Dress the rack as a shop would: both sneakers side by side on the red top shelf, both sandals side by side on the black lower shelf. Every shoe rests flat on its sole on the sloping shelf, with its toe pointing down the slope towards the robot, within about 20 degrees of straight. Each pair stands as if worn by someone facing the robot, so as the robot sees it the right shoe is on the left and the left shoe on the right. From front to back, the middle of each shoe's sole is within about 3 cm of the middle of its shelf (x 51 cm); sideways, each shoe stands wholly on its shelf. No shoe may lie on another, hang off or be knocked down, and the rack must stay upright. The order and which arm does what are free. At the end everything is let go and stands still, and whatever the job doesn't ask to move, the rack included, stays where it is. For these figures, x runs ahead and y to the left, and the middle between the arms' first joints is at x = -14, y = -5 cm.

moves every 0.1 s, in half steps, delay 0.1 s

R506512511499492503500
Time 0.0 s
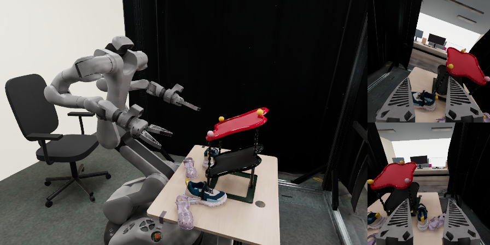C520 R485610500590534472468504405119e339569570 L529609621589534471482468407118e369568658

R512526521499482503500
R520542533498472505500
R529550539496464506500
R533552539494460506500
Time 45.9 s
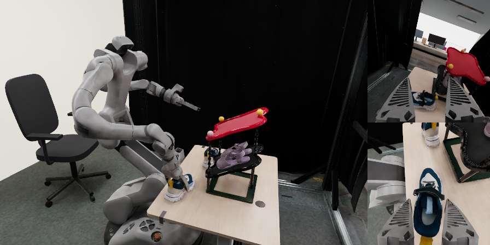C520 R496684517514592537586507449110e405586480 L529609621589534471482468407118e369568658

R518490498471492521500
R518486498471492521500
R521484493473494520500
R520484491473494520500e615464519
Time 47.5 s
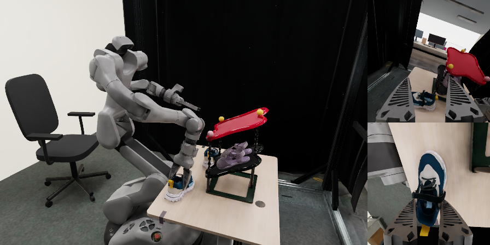C520 R495680514472596491583519447081e452576494 L529609621589534471482468407118e369568658

R502500499500500500491
R502500499500500500491
R500486500500500500491
R500474500
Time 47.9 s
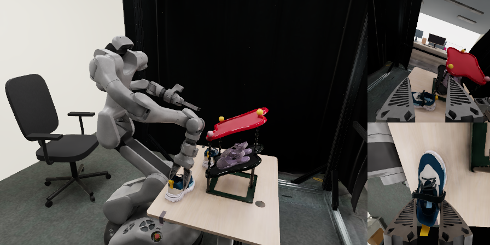C520 R495680514472596491583519447081e452575494 L529609621589534471482468407118e369568658

R500458500
R502448499
R504464499e513464483
R505484496e507480491
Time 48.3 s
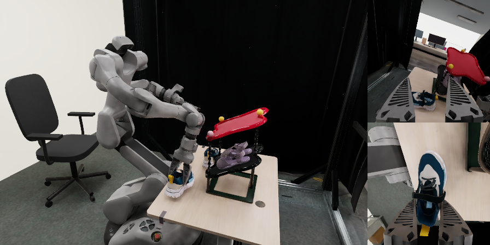C520 R495672514472596492583519448081e454570491 L529609621589534471482468407118e369568658

R503496497
hold
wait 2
R502470512496490501490
R507438525494478500490
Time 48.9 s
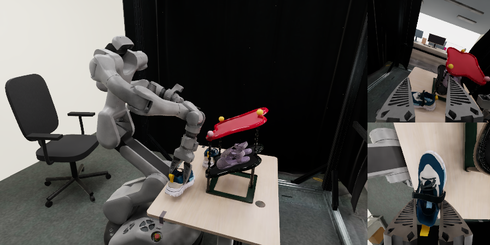C520 R495671514472596491583519448081e456566490 L529609621589534471482468407118e369568658

R522404537492468496490
R526388542490464497490
R534376543487462494490e578348540
R536374542487462492490e564354549
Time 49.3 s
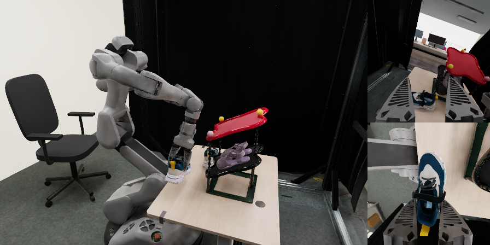C520 R495654521473594480592519466081e465550493 L529609621589534471482468407118e369568658

R543374542488462491490
R535380545490462495490
R531386544490460497490
R533386546490460497490e511372568
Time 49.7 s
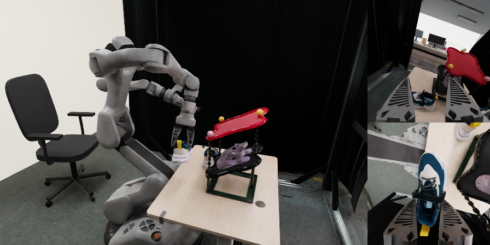C520 R501630530483593468598514489081e474525502 L529609621589534471482468407118e369568658

R541392543490458495490e502372571
R558392543489456493490
R558402539490458495490
R563410535490458495490
